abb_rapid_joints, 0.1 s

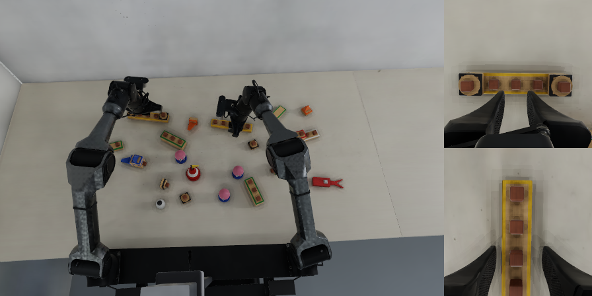R joints 14 142 -116 18 61 -72, 491 -120 21, 7 26 -96, 98 -20 1, 52. L joints -11 137 -116 0 58 0, 532 210 72, 26 -4 -96, -17 -99 -1, 26. Camera -40 -48 1013, 40 -3 -92, -5 -100 1
T_ROB_R: MoveAbsJ [14.2,142.4,-115.9,18.0,61.0,-72.1], vmax, fine, tool0;
T_ROB_R: g_MoveTo 51.8;
T_ROB_L: MoveAbsJ [-10.6,136.7,-115.5,0.4,57.9,0.3], vmax, fine, tool0;
T_ROB_L: g_MoveTo 25.7;

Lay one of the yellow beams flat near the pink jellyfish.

T_ROB_R: MoveAbsJ [14.3,142.4,-114.9,18.0,60.4,-72.1], vmax, fine, tool0;
T_ROB_R: g_MoveTo 51.3;
T_ROB_L: g_MoveTo 25.3;
